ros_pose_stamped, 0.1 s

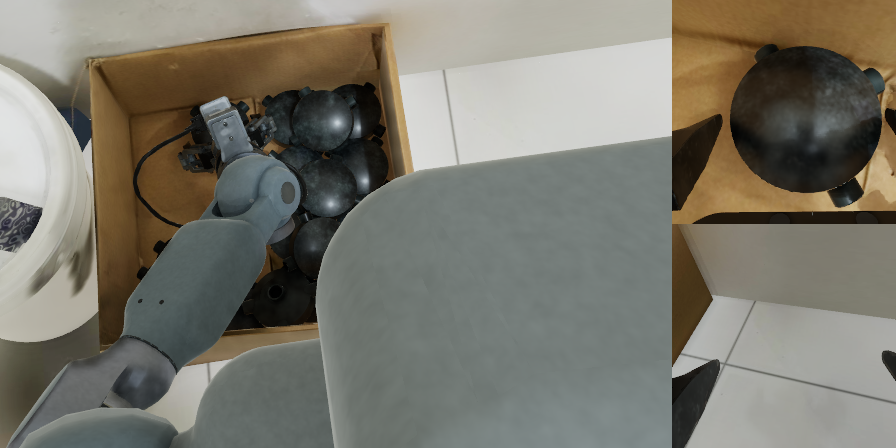R 309 -335 237, 79 21 -57, 26 -97 1, 101. L 506 183 43, 60 19 -78, 29 -96 -1, 100. Camera 36 73 1245, 24 -3 -97, -14 -99 0
right_pose: {position: {x: 0.3091, y: -0.3350, z: 0.2372}, orientation: {x: -0.878, y: -0.119, z: -0.461, w: 0.059}}
right_gripper: {position: 0.1014}
left_pose: {position: {x: 0.5060, y: 0.1834, z: 0.0429}, orientation: {x: -0.932, y: -0.137, z: -0.330, w: 0.055}}
left_gripper: {position: 0.1003}

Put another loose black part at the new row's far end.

left_pose: {position: {x: 0.4805, y: 0.1822, z: 0.0689}, orientation: {x: -0.944, y: -0.086, z: -0.314, w: 0.047}}
left_gripper: {position: 0.1014}
